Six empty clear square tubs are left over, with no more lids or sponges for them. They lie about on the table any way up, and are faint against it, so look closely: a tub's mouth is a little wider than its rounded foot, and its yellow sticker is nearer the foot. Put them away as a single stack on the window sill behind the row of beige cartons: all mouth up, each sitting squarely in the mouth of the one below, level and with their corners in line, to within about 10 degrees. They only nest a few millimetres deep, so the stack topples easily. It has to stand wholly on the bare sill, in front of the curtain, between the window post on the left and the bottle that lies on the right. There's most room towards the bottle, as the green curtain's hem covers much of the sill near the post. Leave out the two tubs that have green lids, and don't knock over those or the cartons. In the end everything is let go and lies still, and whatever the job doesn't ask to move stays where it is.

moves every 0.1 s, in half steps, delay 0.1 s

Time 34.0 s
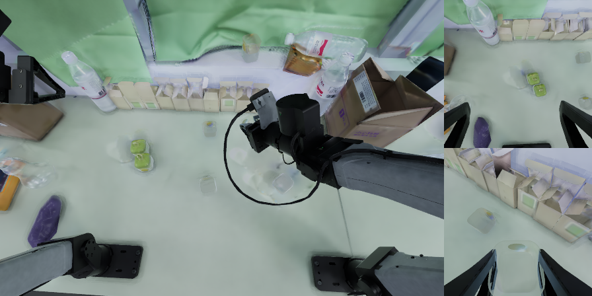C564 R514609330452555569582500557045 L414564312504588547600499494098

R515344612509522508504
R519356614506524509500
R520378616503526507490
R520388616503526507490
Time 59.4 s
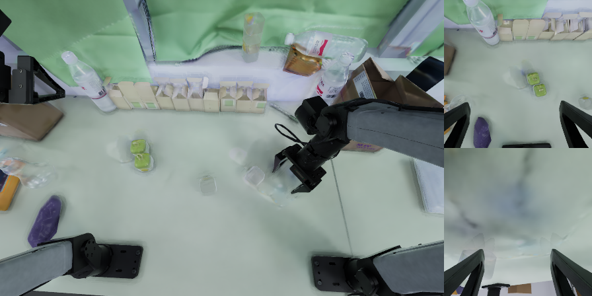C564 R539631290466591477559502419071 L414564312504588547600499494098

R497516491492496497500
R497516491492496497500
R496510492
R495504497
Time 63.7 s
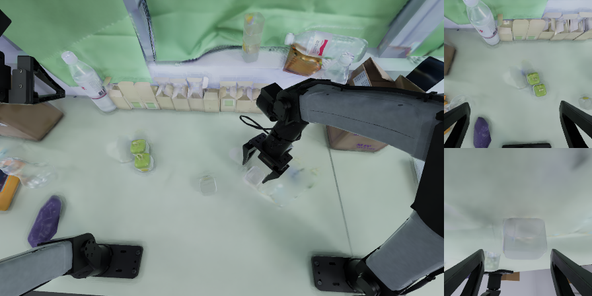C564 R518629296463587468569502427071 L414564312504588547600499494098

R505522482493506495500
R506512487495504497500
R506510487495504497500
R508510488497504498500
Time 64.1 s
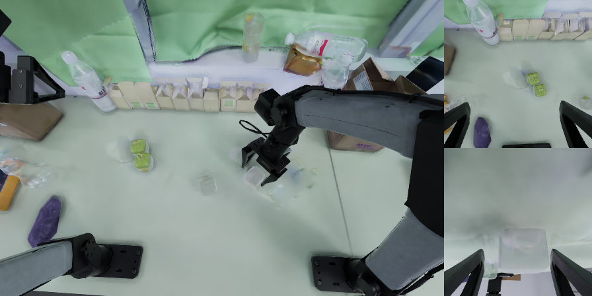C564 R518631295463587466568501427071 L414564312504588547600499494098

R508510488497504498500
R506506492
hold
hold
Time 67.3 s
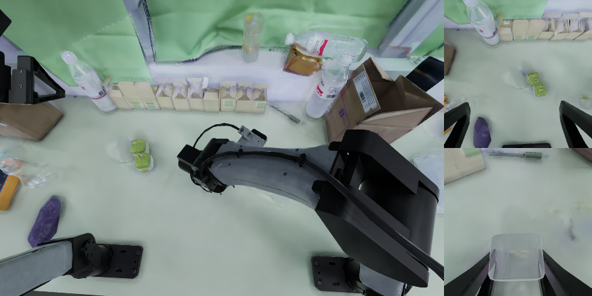C564 R518629312551558563579497439044 L414564312504588547600499494098

R492510526531496483500
R493518517521496487500
R492514512514496490500
R495508507510496490500
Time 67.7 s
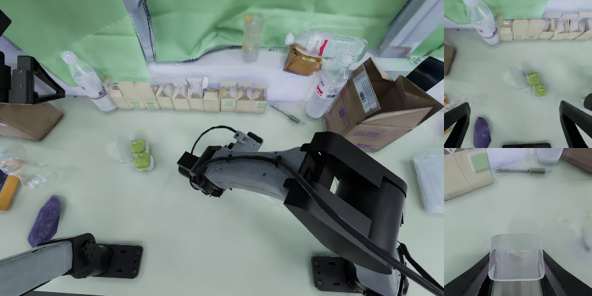C564 R517630314553551568579500439044 L414564312504588547600499494098

R498506506508498488500
R497508505508498488500
R495508507508496491500
R494506505508496491500
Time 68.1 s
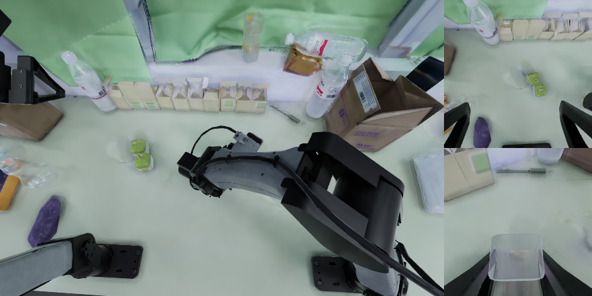C564 R517631314553549569579500439044 L414564312504588547600499494098

R497502505506496492500
R498500503505498493500
R498498503
R496498502
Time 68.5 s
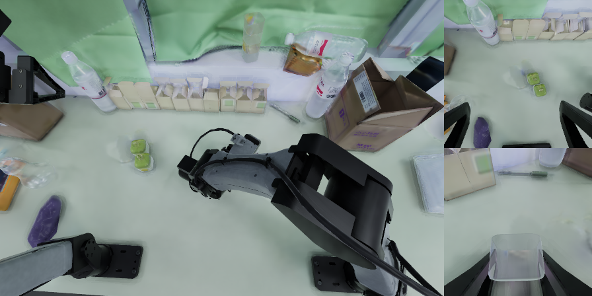C564 R517631315554546571580499440044 L414564312504588547600499494098

hold
hold
hold
hold
R501502498499500502528
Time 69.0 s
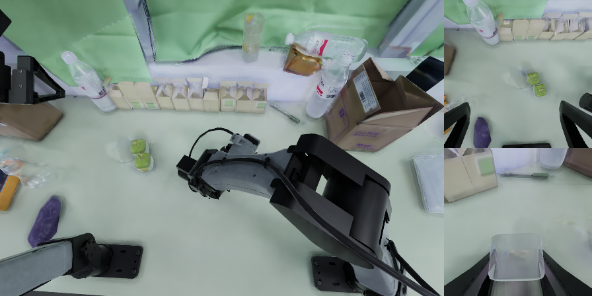C564 R517631315554545572580500440044 L414564312504588547600499494098

R500502500499500502528
R500502500499500502515
hold
hold
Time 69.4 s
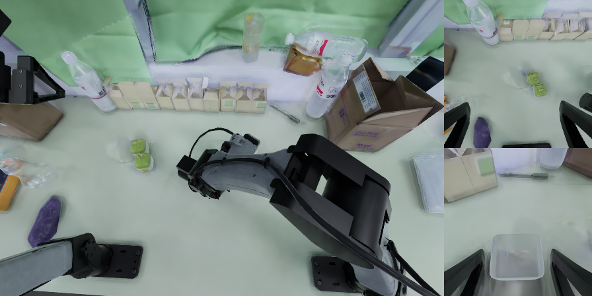C564 R517631315554545572580500440071 L414564312504588547600499494098

hold
R501500498492500504500
R501500498487500508500
R503496499469498520500
R506488499455498530500
R509478501440498541500
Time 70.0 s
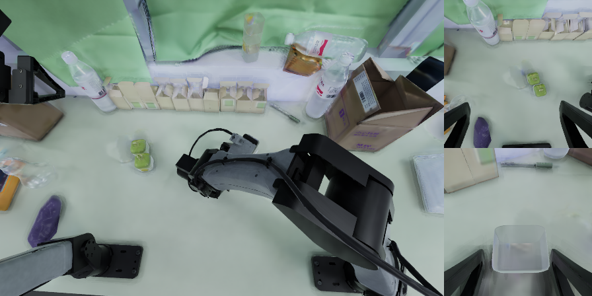C564 R515633315550553568581499441071 L414564312504588547600499494098

R507480500431496547500
R503492495426494551500
R493496488424492555500
R483494489423492559500
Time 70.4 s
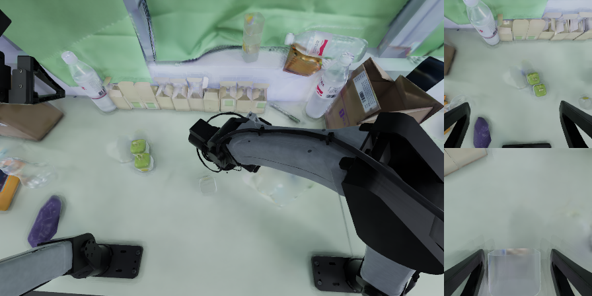C564 R519631316535584541579496439071 L414564312504588547600499494098

R477488491425492563500
R473486494428492567500
R471492492428494567500
R472502488431494562500
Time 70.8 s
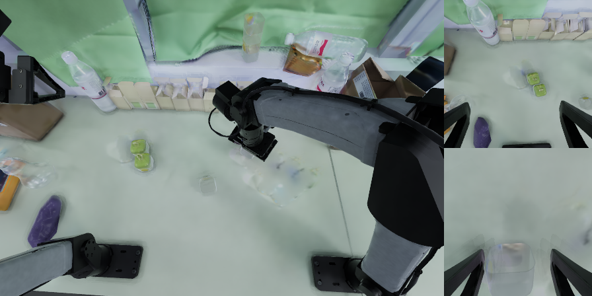C564 R519630316513599510580495440071 L414564312504588547600499494098

R473512486433494559500
R472506488449494550500
R472500495466496542500
R475492497481496531500
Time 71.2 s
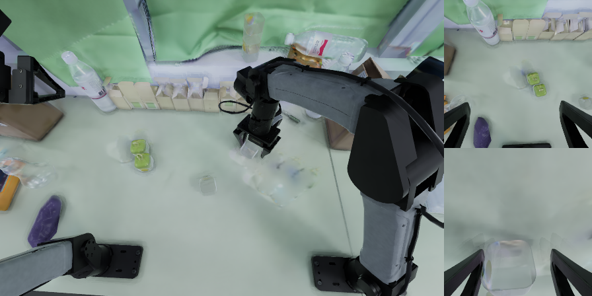C564 R519632315491597478581494441071 L414564312504588547600499494098

R481490499488498521500
R489492502494500513500
R493496503496502509500
R498498503495502507500
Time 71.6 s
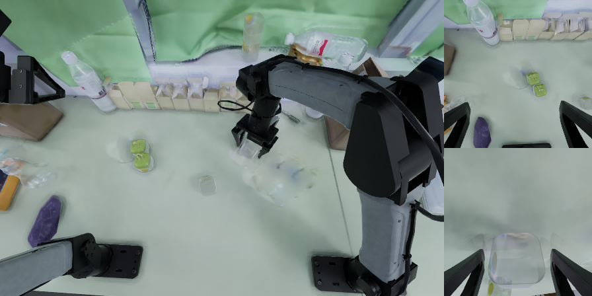C564 R516631314484595473582497443071 L414564312504588547600499494098

R498498503495502507500
R501498503497502505500
hold
hold
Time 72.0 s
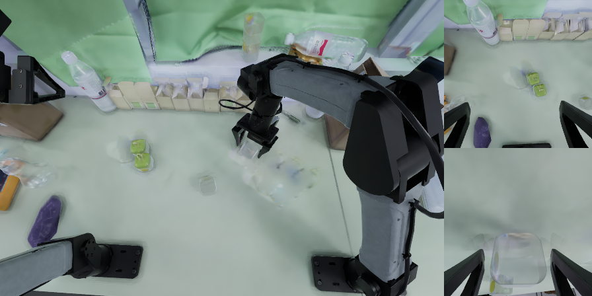C564 R516631315482594472582498443071 L414564312504588547600499494098

hold
hold
hold
R500500500500500500466
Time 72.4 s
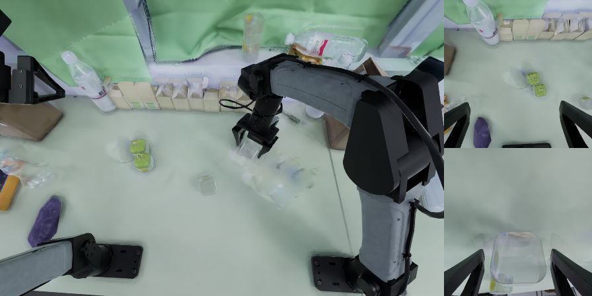C564 R516631315481594471582499443071 L414564312504588547600499494098

R500500500500500500466
R500500500500500500485
R500500500500500500493
R501500503500500500493
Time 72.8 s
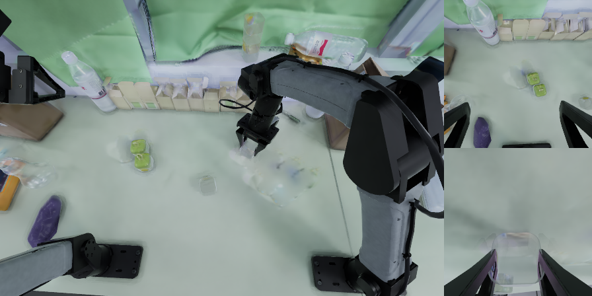C564 R516631315481594471582499443044 L414564312504588547600499494098

R502500501500500500493
R500484500
R500468500
R498424513512494496490
R497388525525486495490
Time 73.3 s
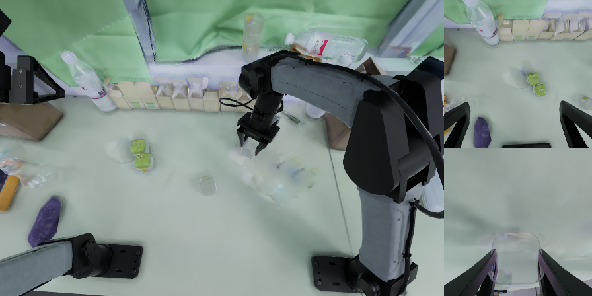C564 R516626314482593469582497443044 L414564312504588547600499494098

R499378548547472488504
R503378563566460482500
R504376566576450477490
R506372565579446474490
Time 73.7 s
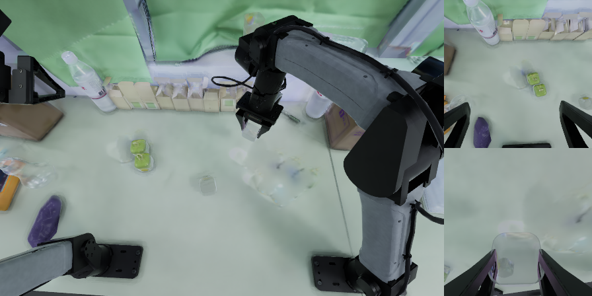C564 R516613322489598486588503453044 L414564312504588547600499494098

R510370567581448473504
R513370569585450475500
R513364569586450481500
R520364560583450482490
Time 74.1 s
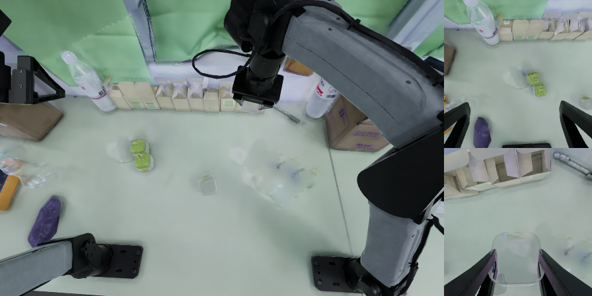C564 R515596334495597525597511480044 L414564312504588547600499494098

R521374551578452485490
R521384548576452489504
R519390542572454494500
R524392543570456497490
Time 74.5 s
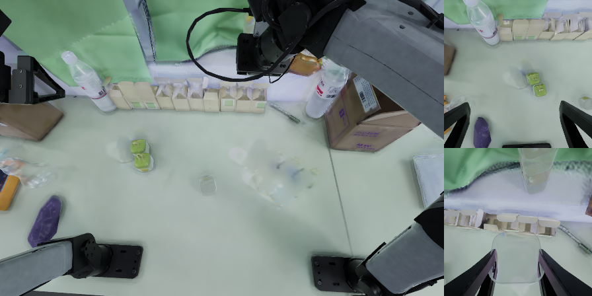C564 R513577347482575564598515510044 L414564312504588547600499494098

R520398545566456499490
R510404546562456501504
R505436557544470496500
R501464569530484491490
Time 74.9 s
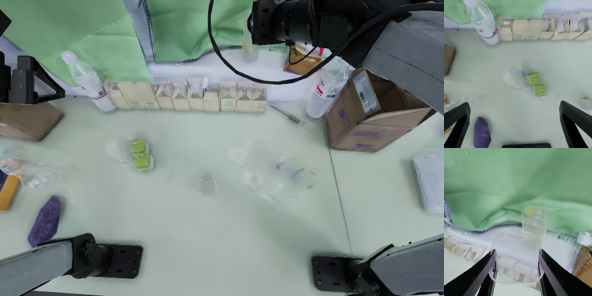C564 R517560360466544583594510533044 L414564312504588547600499494098

R495486567517496492490
R495500560509502494504
R499496533505504496500
R503482514506504499490
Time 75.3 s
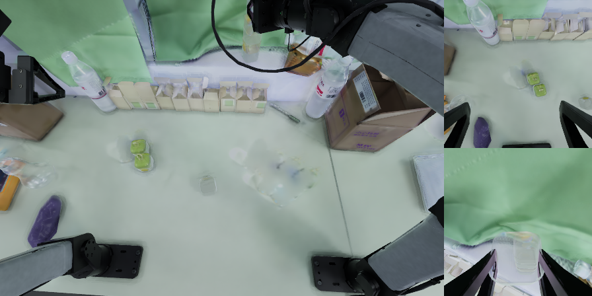C564 R516560371465539585593504537044 L414564312504588547600499494098

R503478502507502500490
R504480501506502502504
R504484501
R504484501504502501490
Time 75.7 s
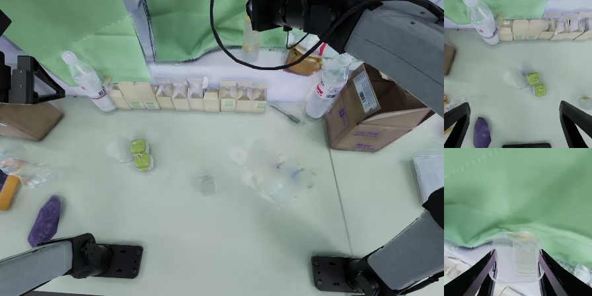C564 R516560371465539585593503537044 L414564312504588547600499494098

R504484501
R504486501504502501504
R504486501
R504488498502502501490
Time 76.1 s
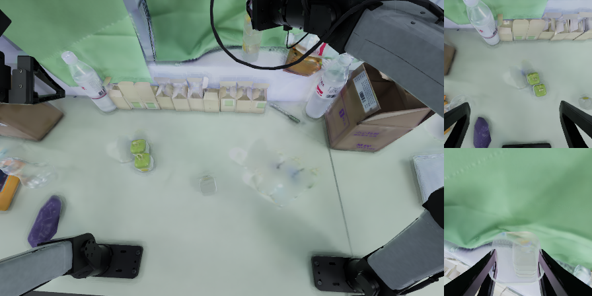C564 R516559372465538586593503536044 L414564312504588547600499494098

R502490497
R501490498502502501504
R501492498
R499494497502500501490
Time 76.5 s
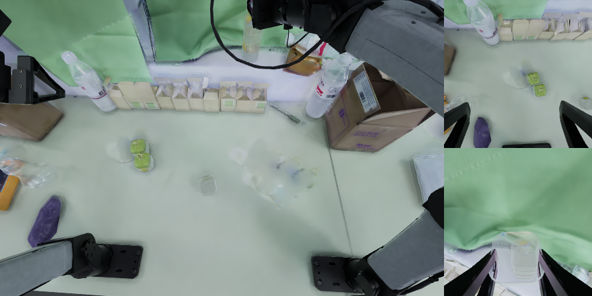C564 R517558372466538586593503536044 L414564312504588547600499494098

R499494497
R499494497500500500504
R499494497
R499494497502500501490
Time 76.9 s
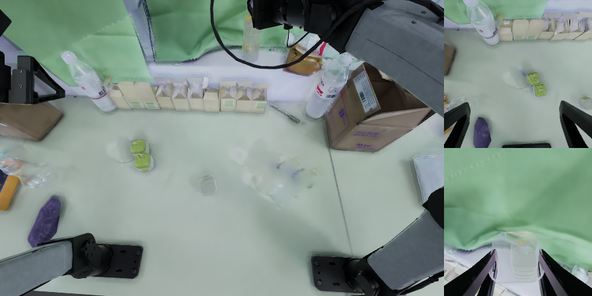C564 R517558372466537586593503535044 L414564312504588547600499494098

R499498497
R499498497500500500504
hold
R499498497500500500490
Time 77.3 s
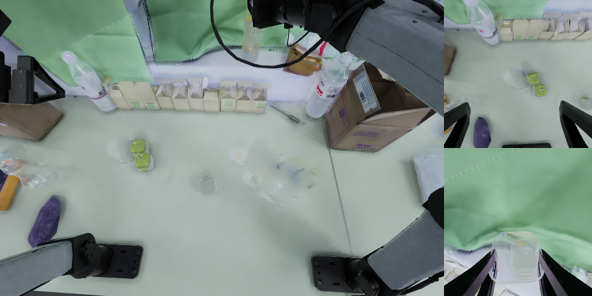C564 R517558372466537586593503535044 L414564312504588547600499494098

hold
R499500497500498500504
hold
R498504499500500500490
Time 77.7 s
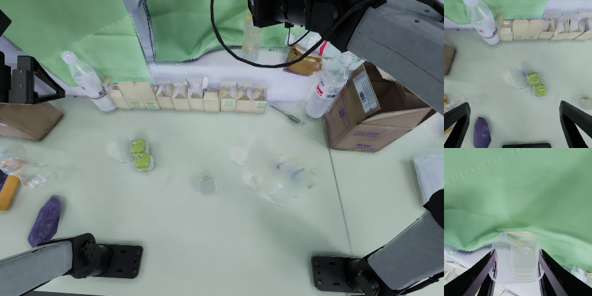C564 R517557372466537587593502535044 L414564312504588547600499494098

R498506499
R498508499498500499504
R498508499
R498508499498500499490
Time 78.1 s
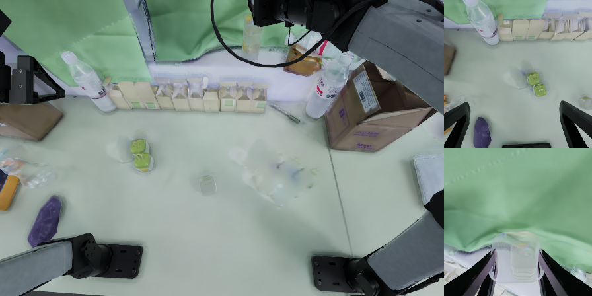C564 R517557372466536587593503535044 L414564312504588547600499494098

R501510503
R500514507498500499504
R500520517498502499500
R499530526498504499490
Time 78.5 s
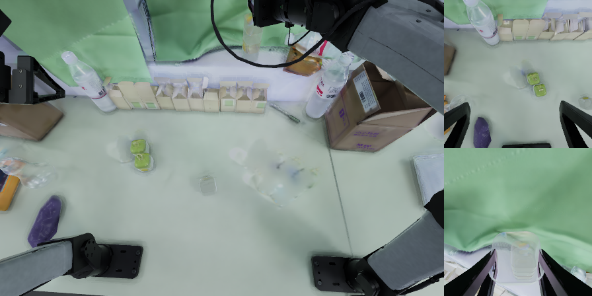C564 R517557372466536587593503535044 L414564312504588547600499494098

R500540536497506498490
R501554544495508497504
R499556543495508497500
R500544539497506498490
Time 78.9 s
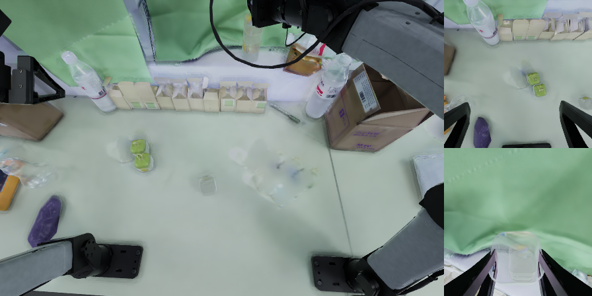C564 R517559374468536588594502534044 L414564312504588547600499494098

R502526528
R503520524498504499504
R503520524
R501520523
